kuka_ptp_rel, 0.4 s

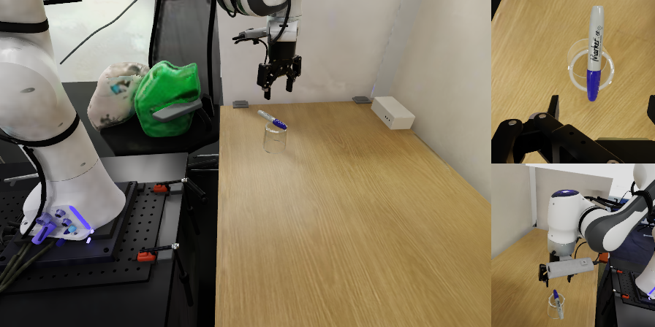R joints 28 13 1 -121 -1 133 86, 501 270 194, 0 0 -100, 85 52 0, 87. Camera 338 -456 529, 7 77 -63, 100 -9 -1

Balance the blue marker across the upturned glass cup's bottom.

END
